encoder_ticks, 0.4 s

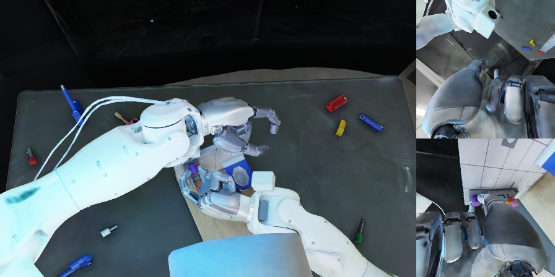R joints 19 -28 46 110 130 -29 3, 391 69 205, 85 47 -22, 29 -78 -56, 17, tips -39 -83 196, -37 -106 195, -20 -77 98, -1 -80 91, 17 -86 81. L joints 98 -37 -9 96 -56 9 3, 419 -89 317, -38 -71 -59, 89 -46 -2, 31, tips -46 78 196, -45 117 196, -20 75 101, 1 78 94, 18 84 83. Camera 176 51 1037, 33 -2 -94, -6 -100 0
2262,1724,2571,3305,3526,1724,2076,17,-39,-83,196,-37,-106,195,-20,-77,98,-1,-80,91,17,-86,81,3168,1621,1945,3139,1412,2155,2086,31,-46,78,196,-45,117,196,-20,75,101,1,78,94,18,84,83

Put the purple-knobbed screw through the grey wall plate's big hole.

2237,1744,2583,3262,3560,1680,1987,31,-42,-78,198,-38,-110,196,-20,-77,98,-1,-80,91,17,-86,81,3168,1621,1945,3139,1412,2155,2086,34,-46,79,196,-45,117,196,-20,75,101,0,78,94,18,84,83
